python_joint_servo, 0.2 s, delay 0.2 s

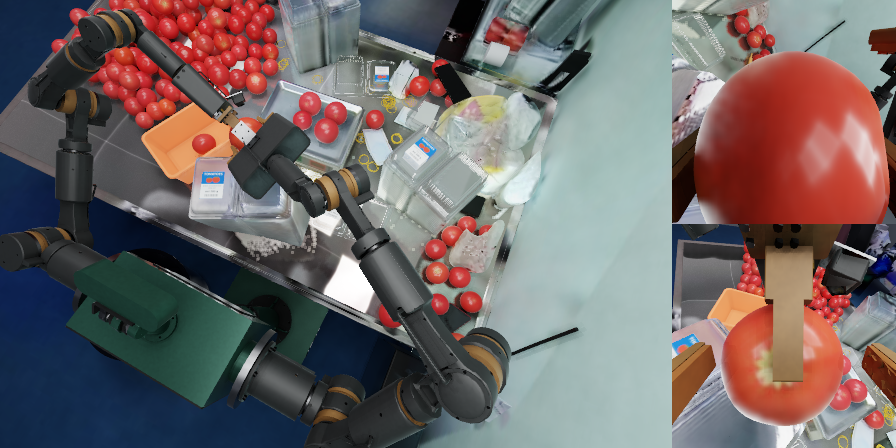R joints 46 73 155 85 -37 26 -31, 413 18 510, 37 78 -51, 93 -29 23, 71. L joints -31 75 -17 -67 -143 70 -38, 428 41 479, -16 -86 -48, -34 -41 85, 59. Camera 192 -302 1080, 23 13 -96, 45 -89 -1
right.servo_j([0.810, 1.268, 2.713, 1.487, -0.639, 0.460, -0.549])
right.gripper.move(0.071)
left.servo_j([-0.534, 1.314, -0.299, -1.170, -2.492, 1.228, -0.670])
left.gripper.move(0.059)

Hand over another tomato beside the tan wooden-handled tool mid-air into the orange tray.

right.servo_j([0.871, 1.227, 2.678, 1.501, -0.529, 0.498, -0.632])
right.gripper.move(0.072)
left.servo_j([-0.536, 1.311, -0.302, -1.168, -2.492, 1.226, -0.671])
left.gripper.move(0.057)
